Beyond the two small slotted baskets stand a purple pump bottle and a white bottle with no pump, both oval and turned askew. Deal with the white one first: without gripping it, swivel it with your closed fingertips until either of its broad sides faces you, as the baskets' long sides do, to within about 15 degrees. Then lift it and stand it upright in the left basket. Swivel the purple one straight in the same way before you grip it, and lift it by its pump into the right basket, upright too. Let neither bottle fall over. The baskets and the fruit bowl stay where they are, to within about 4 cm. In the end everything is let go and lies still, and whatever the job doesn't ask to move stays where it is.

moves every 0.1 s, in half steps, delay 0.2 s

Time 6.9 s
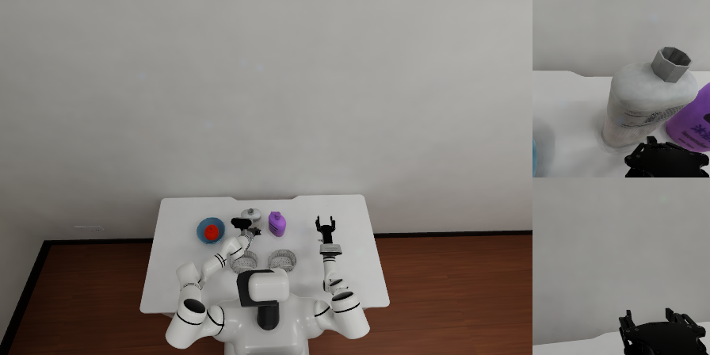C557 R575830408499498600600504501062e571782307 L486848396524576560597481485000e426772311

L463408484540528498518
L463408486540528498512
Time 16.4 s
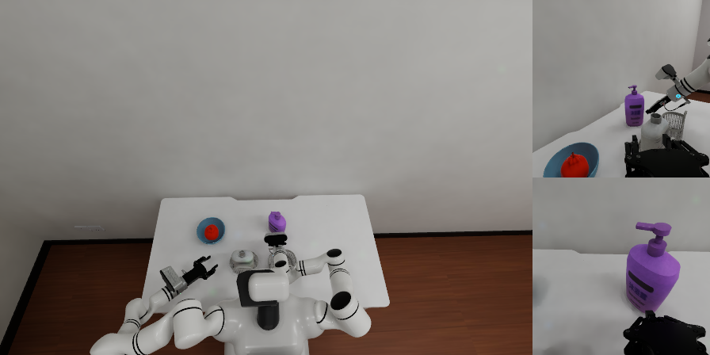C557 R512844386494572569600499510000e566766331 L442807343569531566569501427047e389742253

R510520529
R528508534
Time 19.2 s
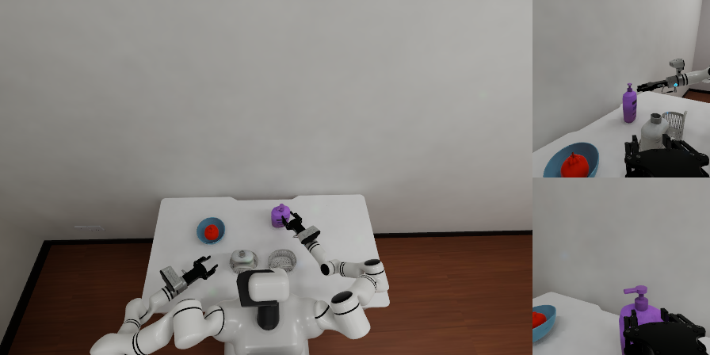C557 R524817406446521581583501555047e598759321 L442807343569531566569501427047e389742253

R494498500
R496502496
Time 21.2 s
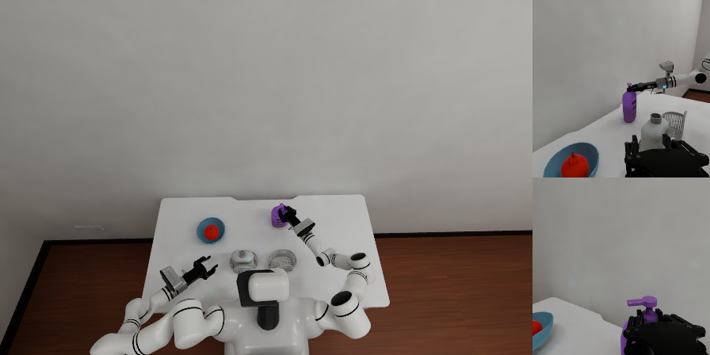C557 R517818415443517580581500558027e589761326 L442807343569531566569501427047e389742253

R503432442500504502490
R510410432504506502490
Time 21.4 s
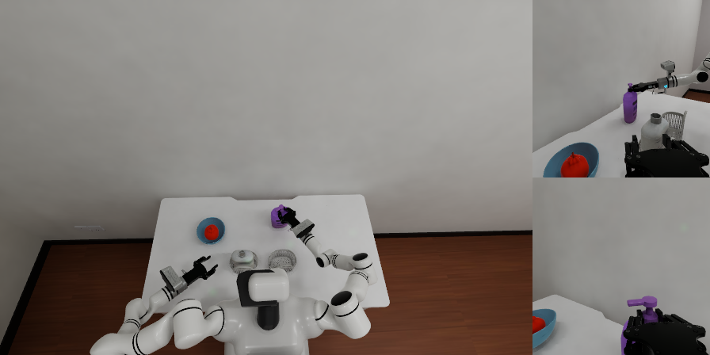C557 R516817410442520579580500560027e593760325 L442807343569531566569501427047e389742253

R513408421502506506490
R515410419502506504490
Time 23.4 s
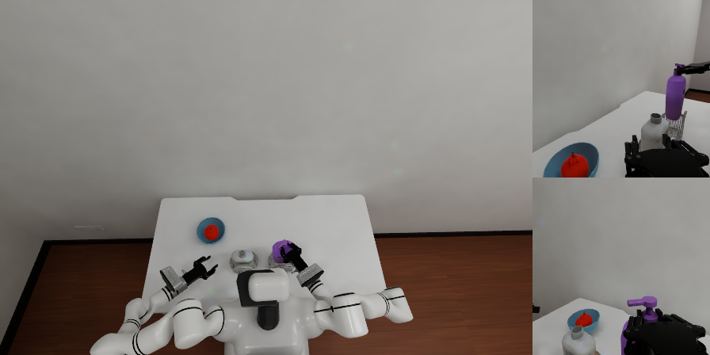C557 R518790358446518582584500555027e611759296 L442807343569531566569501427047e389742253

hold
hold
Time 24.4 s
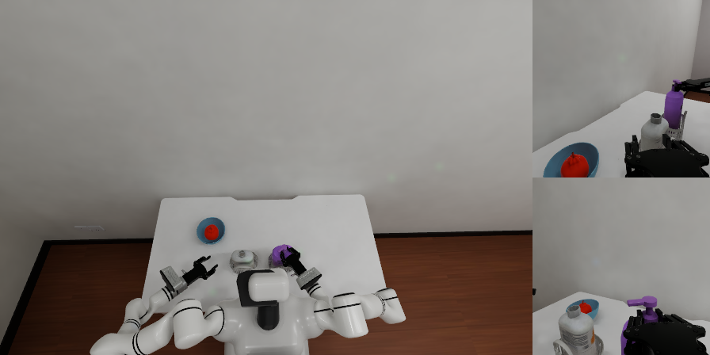C557 R518811358445518582583501555027e606766296 L442807343569531566569501427047e389742253

R500534498
R500518498500502498522
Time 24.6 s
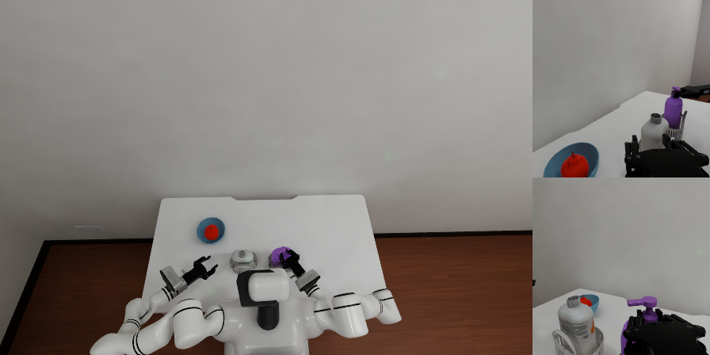C557 R518815358445518582583501555027e604768296 L442807343569531566569501427047e389742253

R502508500500502498522
R504506500500502500519
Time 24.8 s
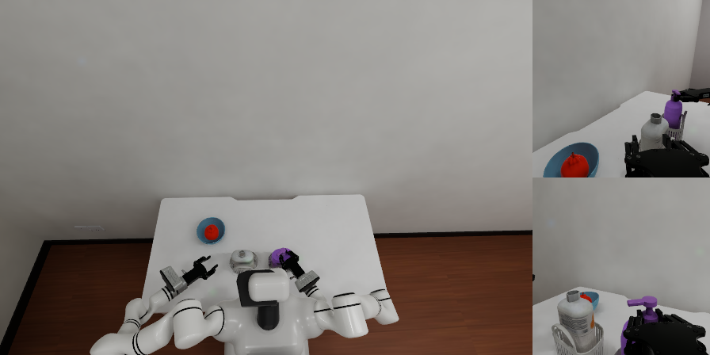C557 R517817358445518582583500556029e603769296 L442807343569531566569501427047e389742253

R506518496
R506518496
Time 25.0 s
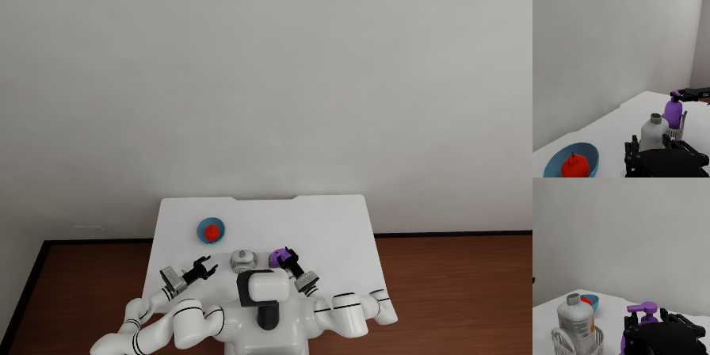C557 R517815358446516582583501555047e602769296 L442807343569531566569501427047e389742253

R508520496494500498500
R508520496494500498500
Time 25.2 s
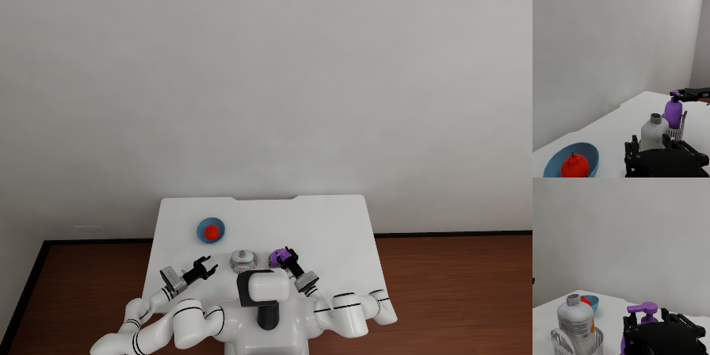C557 R517815358445515582583501555048e602770296 L442807343569531566569501427047e389742253

R506514496
R502508498
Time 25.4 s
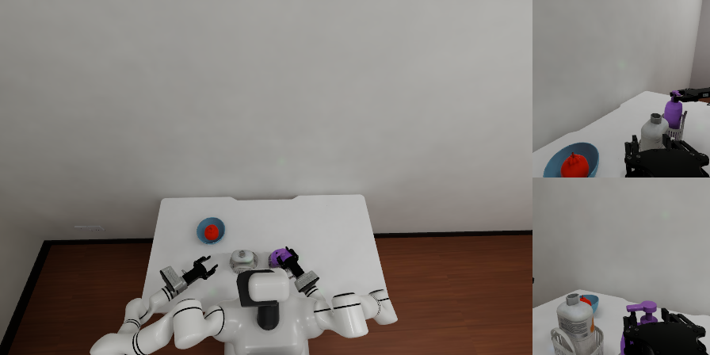C557 R518816358446517582584501555048e602769296 L442807343569531566569501427047e389742253

R502506498
hold
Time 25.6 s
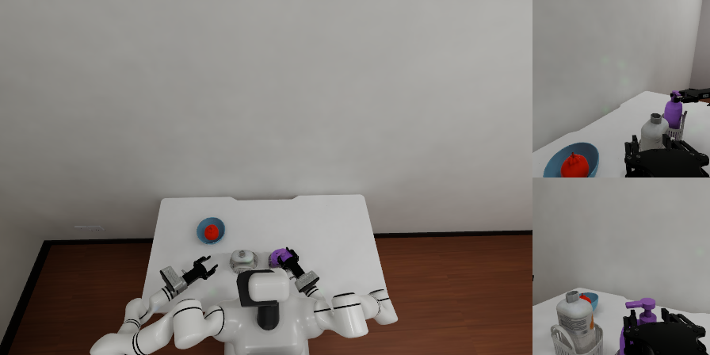C557 R518817358446517582584501555048e603769296 L442807343569531566569501427047e389742253

hold
hold
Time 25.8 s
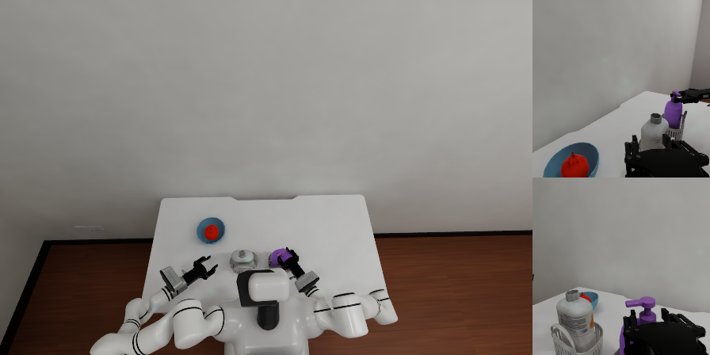C557 R518817358446518582583501555048e603769296 L442807343569531566569501427047e389742253

hold
R513496479
R529490456
R539486442
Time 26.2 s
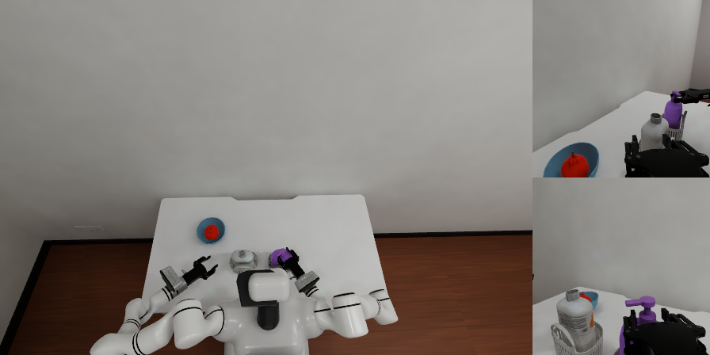C557 R519817356445518582583501555048e604769295 L442807343569531566569501427047e389742253

R544484440
R537486452
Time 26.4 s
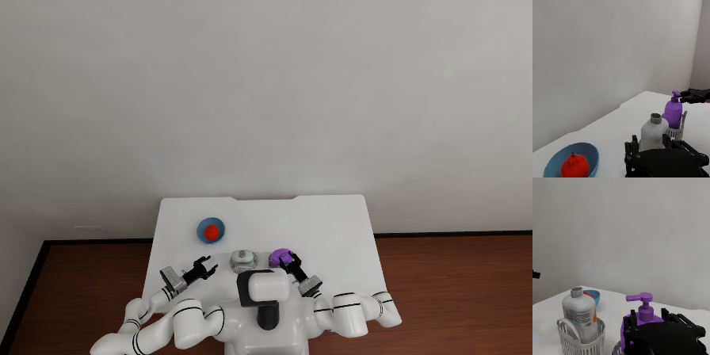C557 R522816350445518582583501555048e606767292 L442807343569531566569501427047e389742253

R530488464
R515492483
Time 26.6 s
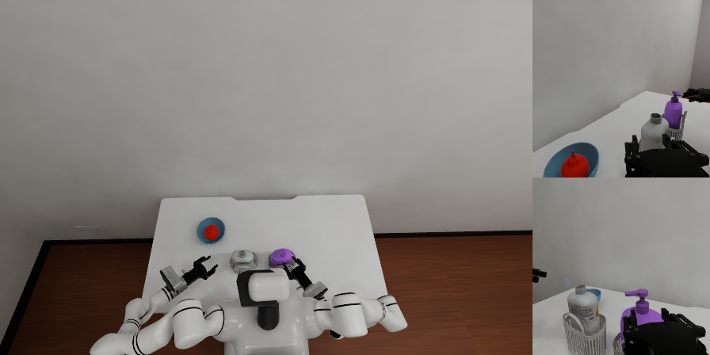C557 R526815345445518582583501555048e608765289 L442807343569531566569501427047e389742253

R504496494
hold
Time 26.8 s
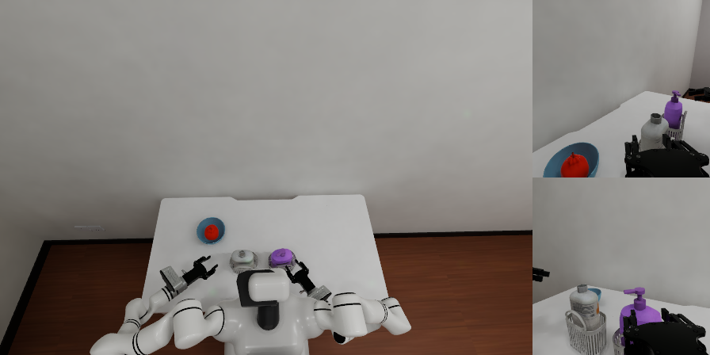C557 R528814342445518582583501555048e609764288 L442807343569531566569501427047e389742253

hold
hold
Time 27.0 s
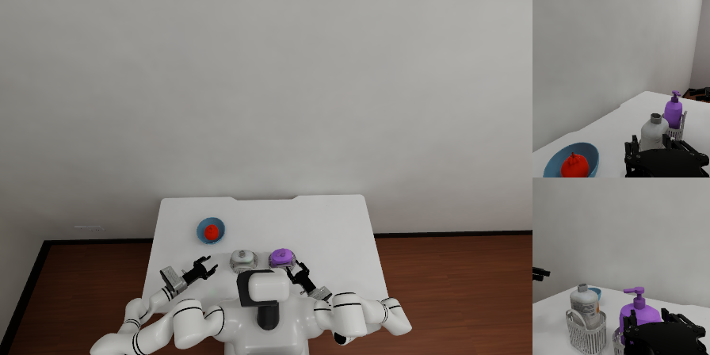C557 R528814342446518582583501555048e609764288 L442807343569531566569501427047e389742253

hold
hold
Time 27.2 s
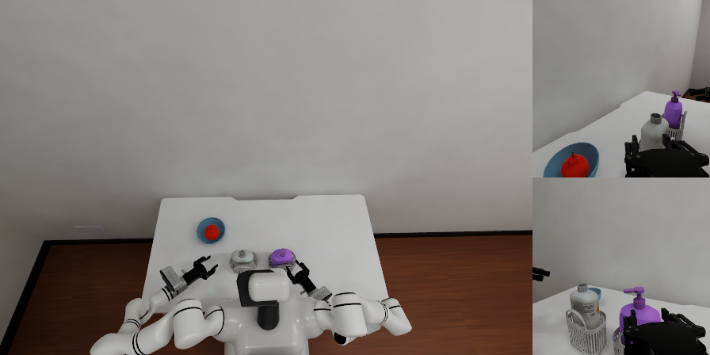C557 R528814342446518582583501555048e609764288 L442807343569531566569501427047e389742253

hold
hold
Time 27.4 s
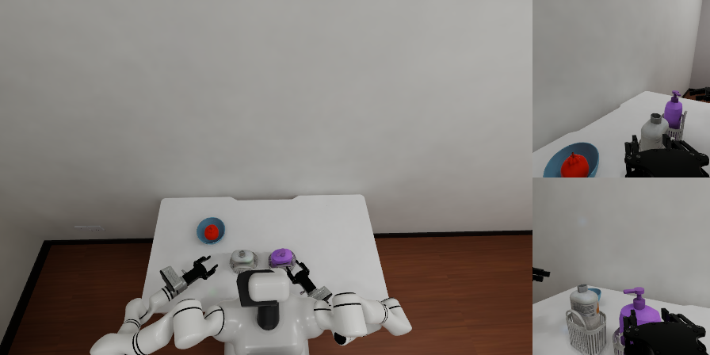C557 R528814342446518582583501555048e609764288 L442807343569531566569501427047e389742253

hold
hold
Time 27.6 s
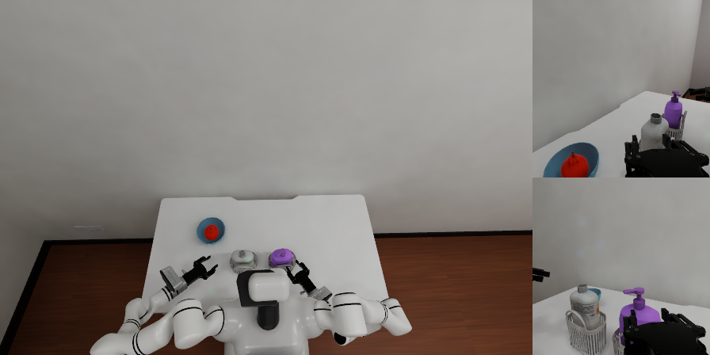C557 R528814342446518582583501555048e609764288 L442807343569531566569501427047e389742253

hold
hold
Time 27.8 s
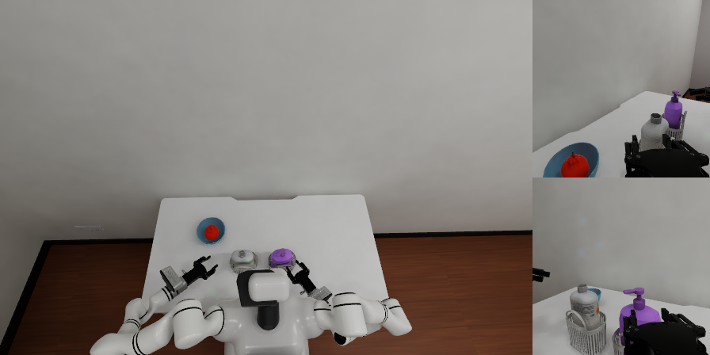C557 R528814342446518582583501555048e609764287 L442807343569531566569501427047e389742253

hold
hold
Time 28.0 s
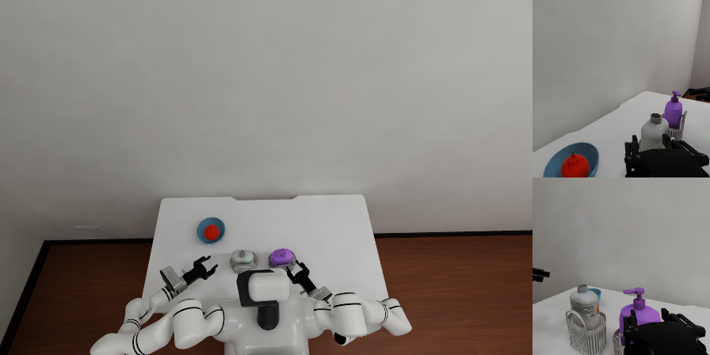C557 R528814342446518582583501555048e609764287 L442807343569531566569501427047e389742253

done
